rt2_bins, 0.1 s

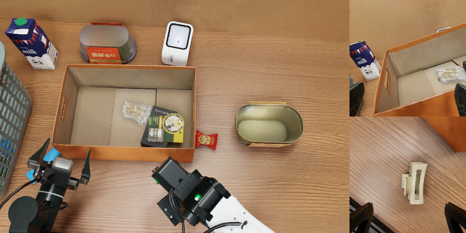R 155 -58 117, 13 15 -98, 70 -71 -2, 79. L 242 230 189, 99 -13 -10, -15 -95 -28, 94. Camera 64 -44 923, 36 2 -93, 6 -100 0

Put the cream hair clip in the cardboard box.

0 126 126 126 128 128 127 38 128 128 128 128 128 128 0
